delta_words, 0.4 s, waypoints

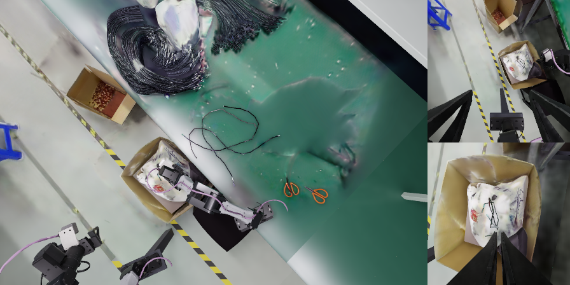R -258 1357 13, -40 89 20, 59 9 80, 6. L -508 935 -240, -17 89 41, 92 -1 40, 90. Camera 1235, 0 99 14, 100 0 0

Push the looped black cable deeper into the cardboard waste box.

R left 10 down 128 away 9 tipaway 2 tipleft 3 open 1 L right 0
